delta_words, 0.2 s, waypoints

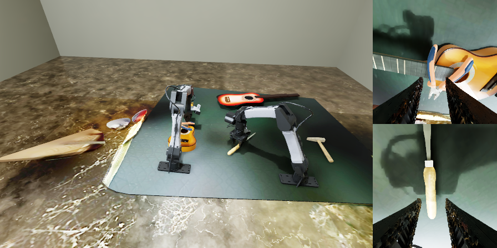R 339 864 992, 3 100 -2, 66 -4 -75, 49. L 2 810 1216, -1 100 -2, 10 -2 -99, 44. Camera 914, 0 57 82, 100 0 0

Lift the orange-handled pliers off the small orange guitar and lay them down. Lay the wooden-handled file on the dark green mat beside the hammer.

R left 2 down 25 away 5 tipaway 1 tipleft 1 close 1 L right 2 down 25 away 6 tipaway 1 close 1
